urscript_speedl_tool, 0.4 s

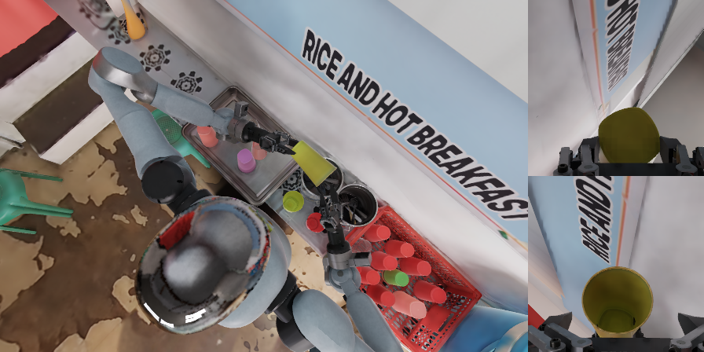R 182 779 138, -22 -36 91, 48 77 42, 101. L 98 759 253, 82 -36 -45, -56 -64 -52, 57. Camera 1142, -1 98 22, 100 1 0

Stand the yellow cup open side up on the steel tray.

speedl(in_tool([0.000, -0.001, 0.086, 0.00, 0.00, 0.00]), a=5) # right
rq_move(0) # right
speedl(in_tool([0.000, 0.000, 0.000, 0.00, 0.00, 0.00]), a=5) # left
rq_move(141) # left
